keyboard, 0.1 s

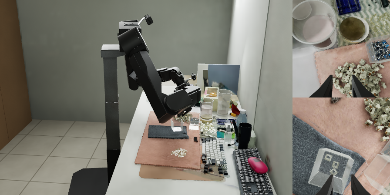R 192 709 1662, -19 92 34, 88 0 47, 22. L 263 670 1863, 54 82 -20, -34 0 -94, 24. Base. Camera 810, 0 34 94, 100 0 0

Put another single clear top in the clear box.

R> d16 f5 s4 q7
